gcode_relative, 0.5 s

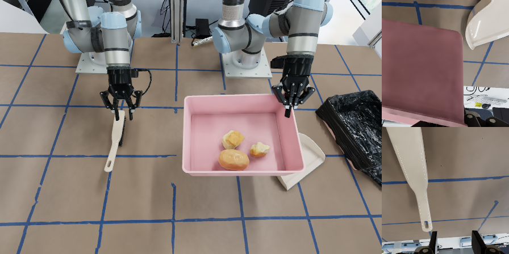R 474 -181 166, 71 5 -70, 0 100 7, 45. L 524 346 276, 70 -2 -72, -2 100 -5, 5. Camera 874 2 792, -50 7 -86, 3 100 6

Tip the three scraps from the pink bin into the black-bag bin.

T1 G91 G1 X0.0 Y0.0 Z0.0 A0.0 B0.0 C0.0 S44.6
T2 G91 G1 X-27.5 Y126.3 Z44.0 A6.9 B4.5 C-0.9 S0.0
